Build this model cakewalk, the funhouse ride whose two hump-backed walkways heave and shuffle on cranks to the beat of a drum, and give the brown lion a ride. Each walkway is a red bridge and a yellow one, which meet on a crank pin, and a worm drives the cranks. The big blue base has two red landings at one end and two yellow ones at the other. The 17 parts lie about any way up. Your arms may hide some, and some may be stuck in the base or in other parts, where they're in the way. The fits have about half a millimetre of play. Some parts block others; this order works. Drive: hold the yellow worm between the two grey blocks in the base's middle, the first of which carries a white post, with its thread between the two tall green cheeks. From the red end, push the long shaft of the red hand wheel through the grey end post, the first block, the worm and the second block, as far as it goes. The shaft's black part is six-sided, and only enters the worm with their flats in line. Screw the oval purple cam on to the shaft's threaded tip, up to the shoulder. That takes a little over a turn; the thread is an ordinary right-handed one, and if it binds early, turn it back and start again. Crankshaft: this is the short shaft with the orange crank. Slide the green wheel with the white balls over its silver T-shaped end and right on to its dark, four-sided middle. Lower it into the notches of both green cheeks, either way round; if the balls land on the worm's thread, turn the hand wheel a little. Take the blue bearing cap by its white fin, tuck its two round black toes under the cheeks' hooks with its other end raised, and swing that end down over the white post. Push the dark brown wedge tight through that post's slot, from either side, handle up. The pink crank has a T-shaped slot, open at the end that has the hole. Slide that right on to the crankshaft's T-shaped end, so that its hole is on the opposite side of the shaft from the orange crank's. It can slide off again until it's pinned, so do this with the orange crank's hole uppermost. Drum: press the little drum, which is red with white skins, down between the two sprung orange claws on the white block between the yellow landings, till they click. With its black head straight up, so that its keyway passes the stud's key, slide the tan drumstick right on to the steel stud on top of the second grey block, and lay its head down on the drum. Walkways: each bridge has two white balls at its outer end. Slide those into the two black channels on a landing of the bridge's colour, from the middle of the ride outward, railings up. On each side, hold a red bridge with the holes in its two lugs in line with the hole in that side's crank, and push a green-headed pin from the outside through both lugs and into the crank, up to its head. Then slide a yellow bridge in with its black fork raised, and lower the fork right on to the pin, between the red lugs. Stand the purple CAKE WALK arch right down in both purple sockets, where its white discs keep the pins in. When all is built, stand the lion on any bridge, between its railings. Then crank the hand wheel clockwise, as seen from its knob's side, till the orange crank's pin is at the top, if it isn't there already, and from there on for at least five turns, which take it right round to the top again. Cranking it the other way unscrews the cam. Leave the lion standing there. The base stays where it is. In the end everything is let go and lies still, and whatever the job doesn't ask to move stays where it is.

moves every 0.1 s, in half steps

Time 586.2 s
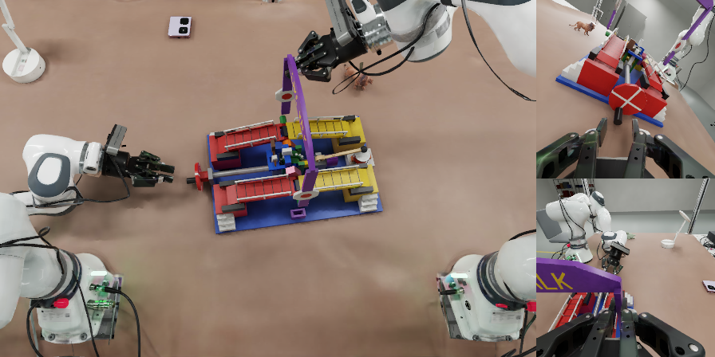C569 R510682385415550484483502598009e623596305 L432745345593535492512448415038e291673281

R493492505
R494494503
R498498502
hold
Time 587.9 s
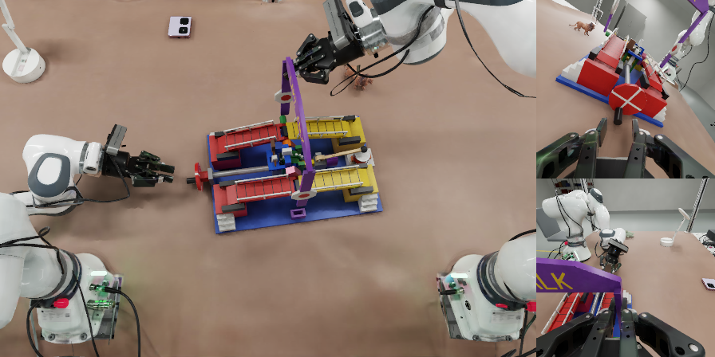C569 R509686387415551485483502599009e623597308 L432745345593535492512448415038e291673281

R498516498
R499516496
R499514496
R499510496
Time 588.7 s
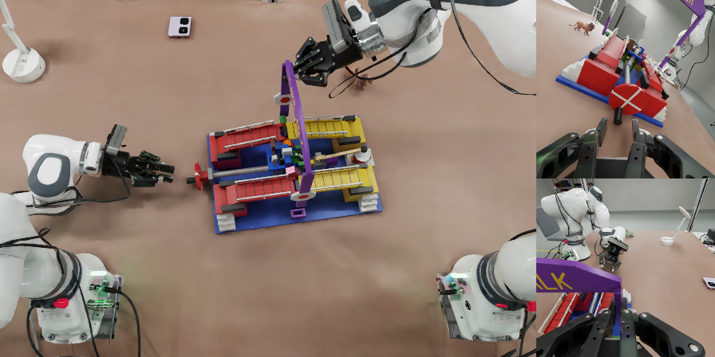C569 R509688387415550485483501599009e623598309 L432745345593535492512448415038e291673281

R501502496
R501502496
R503502495
R504502497
R504502497
R504502497
R504502497
R504502497
R503506495
R503508495
R503512495
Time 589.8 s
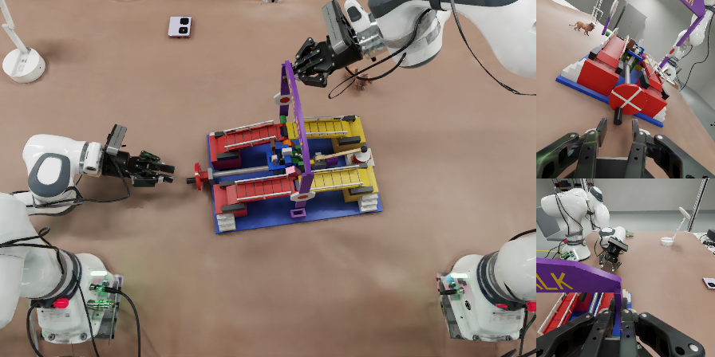C569 R509689387415550485483501599009e623598309 L432745345593535492512448415038e291673281

R503514495
R503518495
R501520496
R502524498
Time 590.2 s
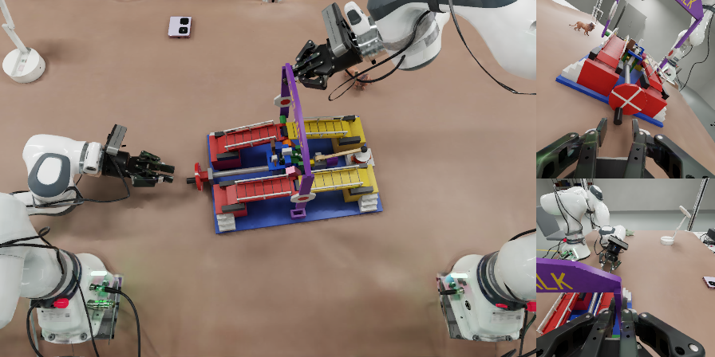C569 R509691386415550485483501599009e623598310 L432745345593535492512448415038e291673281

R502528498
R500532498
R500536498
R500536498
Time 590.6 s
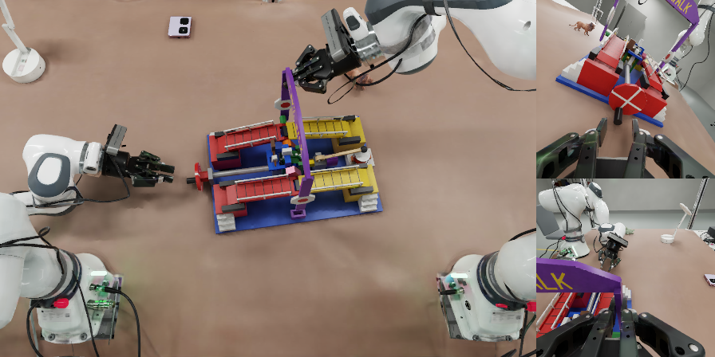C569 R509695386415551485483501599009e623599312 L432745345593535492512448415038e291673281

R500532498
R500528498
R500524498
R497520496
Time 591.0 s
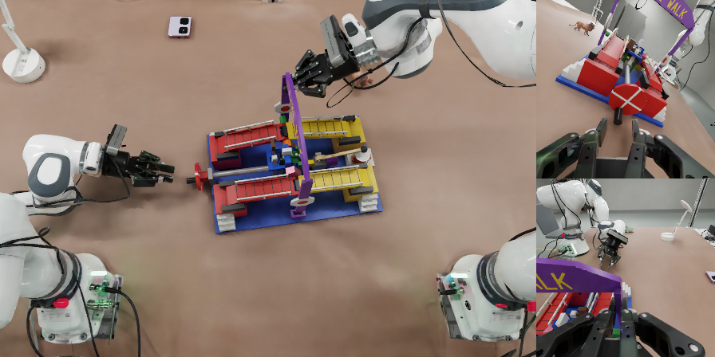C569 R509700387415551485483501599009e622601315 L432745345593535492512448415038e291673281

R497516496
R497514496
R500514498
R500510498
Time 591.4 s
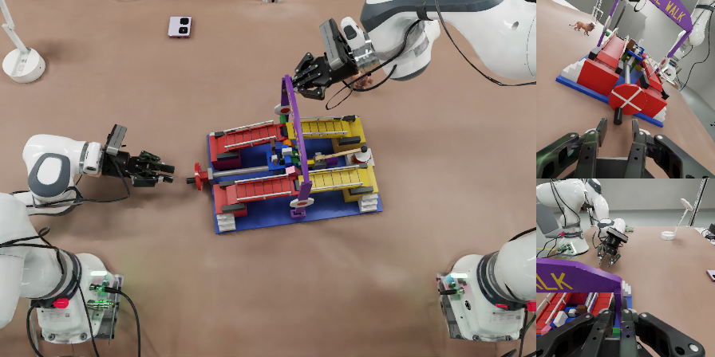C569 R509702386415551485483501599009e622601316 L432745345593535492512448415038e291673281

R500506498
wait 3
R498502498
R498506498
R498508498
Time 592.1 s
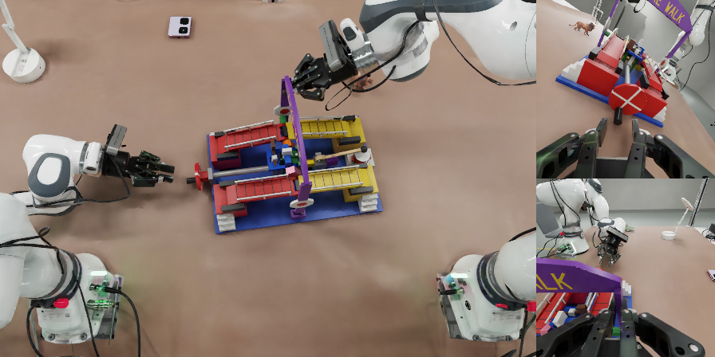C569 R509702386415551485483501599009e622602316 L432745345593535492512448415038e291673281

R498512500
R498514500
R498514500
R498516500
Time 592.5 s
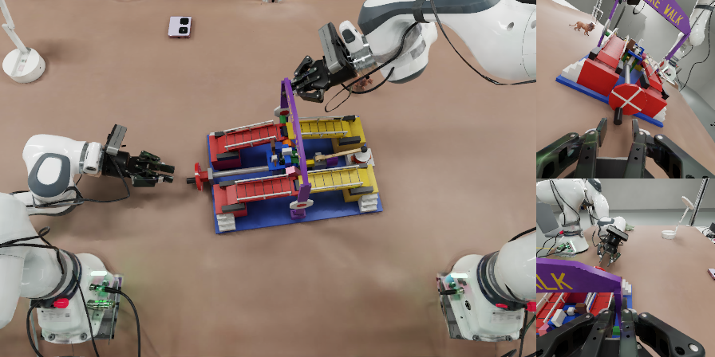C569 R509704386415551485483501599009e622602317 L432745345593535492512448415038e291673281

R500516502
R500516502
R500516500
R498512500
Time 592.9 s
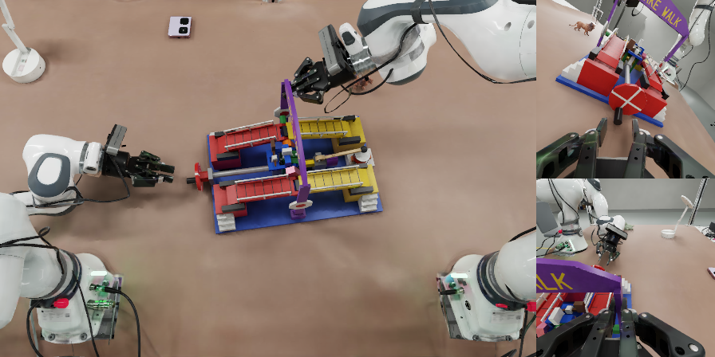C569 R509706386415551486484501599009e622603318 L432745345593535492512448415038e291673281

R498510498
R498506498
R498504498
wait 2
R498506500
R498512500
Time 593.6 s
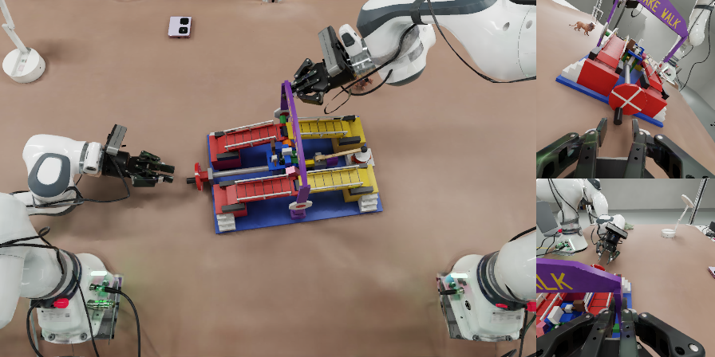C569 R509707386415551485484501599009e622603319 L432745345593535492512448415038e291673281

R498518500
R498520500
R498516500
R496516501
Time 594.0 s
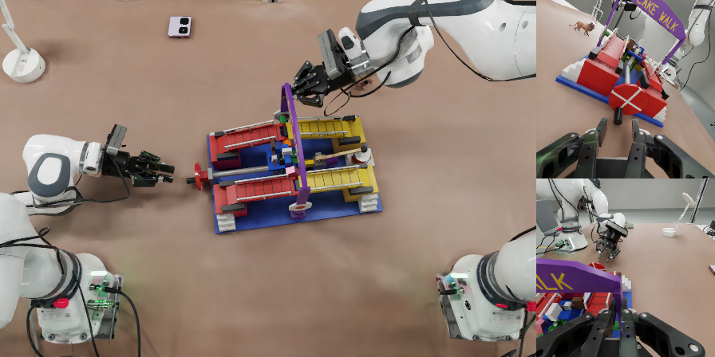C569 R509710386415551485483501599009e621604320 L432745345593535492512448415038e291673281

R496514501
R496514501
R496514501
R496512501
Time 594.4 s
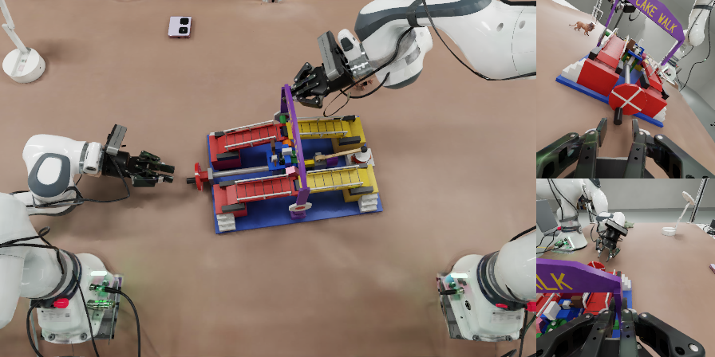C569 R509711386415551485484501599009e621605321 L432745345593535492512448415038e291673281

R496514501
R498514498
R498514500
R498514500
R498514500
R498514500
R498514500
R498514498
R498514500
R500514500
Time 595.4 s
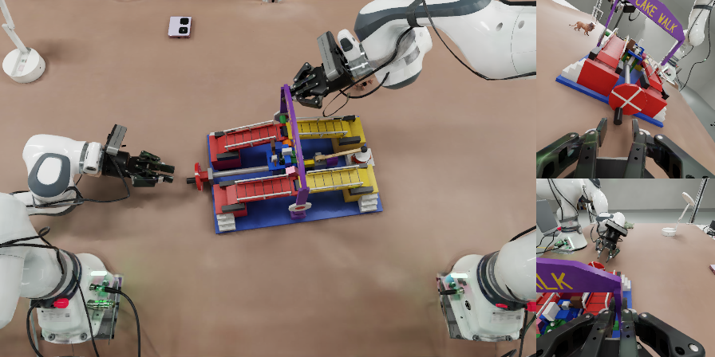C569 R509711386415550485484501599009e621605321 L432745345593535492512448415038e291673281

R500514500
R500514500
R500514500
R500514500
R500510500
R500506500
R500506500498500498528
R500506500498500498528
R500506500498500498528
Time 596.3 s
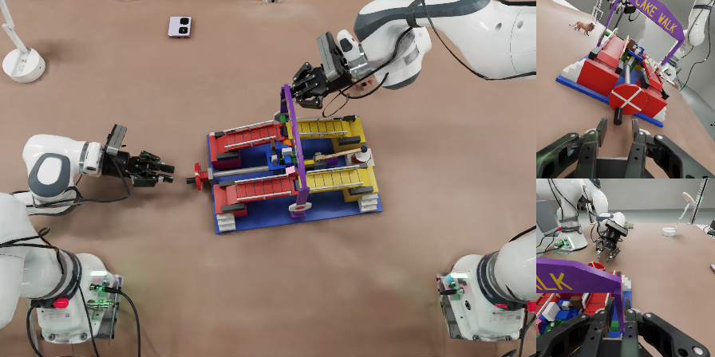C569 R508712386415550485483502599023e621605321 L432745345593535492512448415038e291673281

R500504500500500498518
R503498506502500498507
R503492507
R503488507
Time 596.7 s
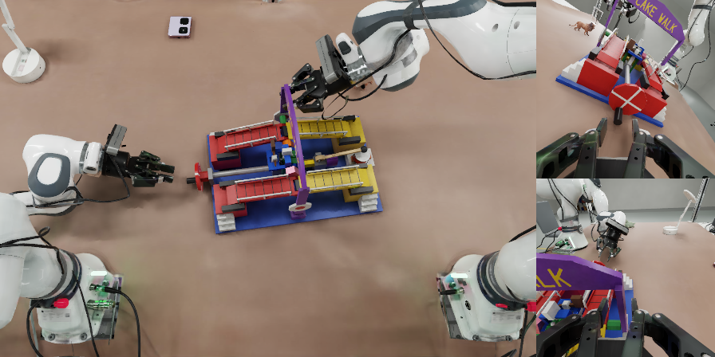C569 R508713386415550484483502599036e621606322 L432745345593535492512448415038e291673281

R503490507
R503490507
R503490506
R503490506
R503490506
R505490507
R505490507
R505492505
R505492503
R507494503
R505494503
R505494503
R505494503
R505494503
R504494501
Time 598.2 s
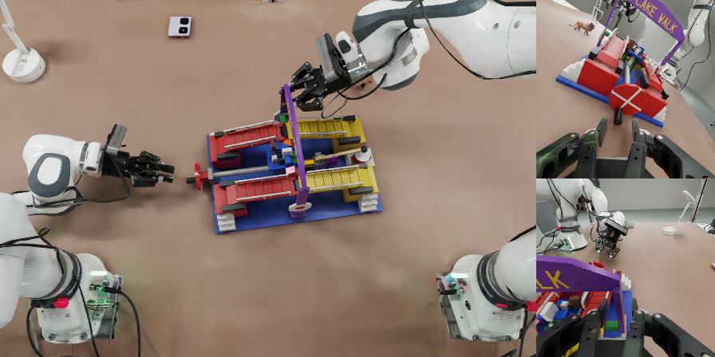C569 R508712386415550485484502599036e621606322 L432745345593535492512448415038e291673281

R506494501
R506496499
R506496499
R506496499
R525488501
R543482504
R573474509
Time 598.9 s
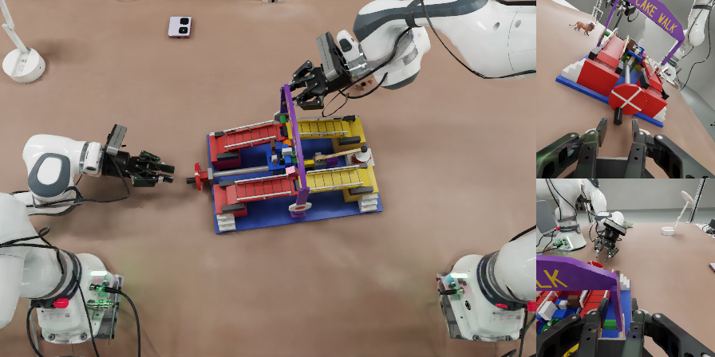C569 R509712388415550486484501599036e621606322 L432745345593535492512448415038e291673281

R595468509
R598466500
R604476501496506489500
R605486507492516479500
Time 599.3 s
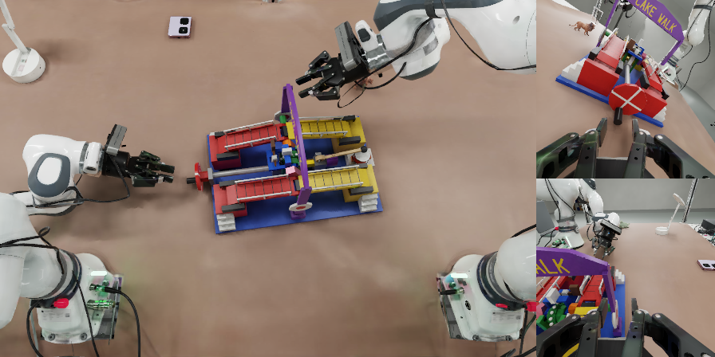C569 R520710394415551488487502599036e625604320 L432745345593535492512448415038e291673281

R598498510486524468507
R588504514483530463507
R581508519484534460511
R577512520484536458505
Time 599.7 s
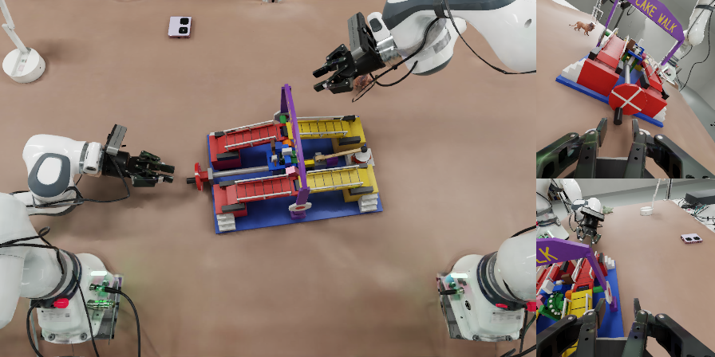C569 R531712400423563496503510599045e626601317 L432745345593535492512448415038e291673281

R575514522484536458508
R576514524484536458505
R576514526484536460508
R577512528485538462505
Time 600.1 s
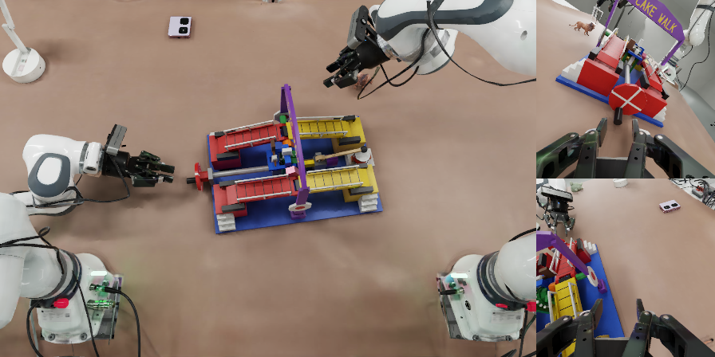C569 R540716407437578503524515596053e624601315 L432745345593535492512448415038e291673281

R575510533485538462507
R572508535485538462500
R569506540485538462508
R567508542485538464505
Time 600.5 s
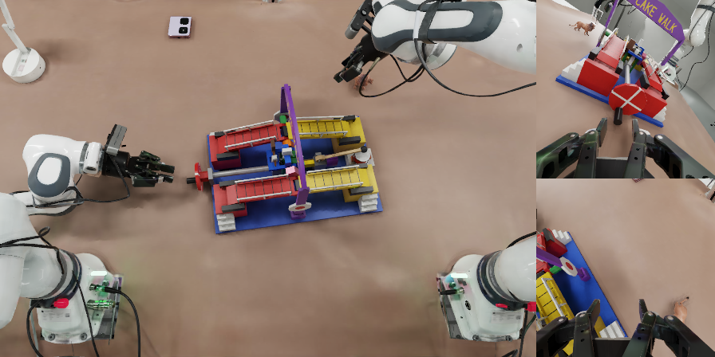C569 R550719413455589508545515588061e622601315 L432745345593535492512448415038e291673281

R565512545483538465507
R563518545481538465500
R564524547481538465505
R565528551481538463500
